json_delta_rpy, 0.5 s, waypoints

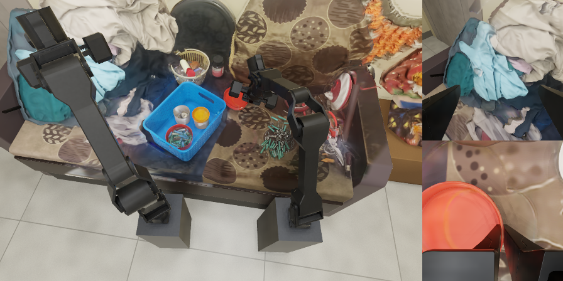R 466 -79 4, 35 14 -92, -19 -96 -22, 1. L 288 419 397, 72 48 -51, 55 -84 -1, 85. Camera -177 48 849, 47 2 -88, 4 -100 -1

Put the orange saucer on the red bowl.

{"right": {"position": {"x": -16.0, "y": 6.2, "z": 49.1}, "rotation": {"roll": -3.3, "pitch": 0.8, "yaw": 1.4}, "grip": 0.00}, "left": {"position": {"x": -0.3, "y": 0.1, "z": 0.0}, "rotation": {"roll": 0.0, "pitch": 0.1, "yaw": 0.1}}}
